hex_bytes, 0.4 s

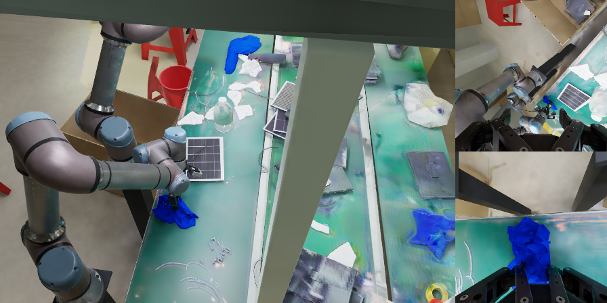R -198 1288 742, -5 93 -37, 13 38 92, 33. L -203 922 1355, -36 53 -77, 75 65 9, 87. Camera 1320, 0 79 61, 100 0 0

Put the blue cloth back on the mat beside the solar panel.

7CA7FD801800800800FF7800800800800800800005
